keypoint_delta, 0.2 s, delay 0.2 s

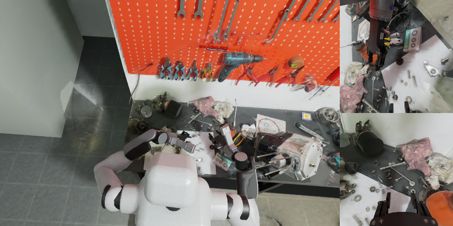R 282 1104 505, -34 50 80, 92 -1 40, 43. L 126 1091 460, 65 72 25, -31 55 -77, 23. Camera 1207, 1 86 51, 100 -1 0

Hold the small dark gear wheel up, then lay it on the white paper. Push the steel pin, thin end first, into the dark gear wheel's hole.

R506520475497511486485512490 L544512477466520481485529464
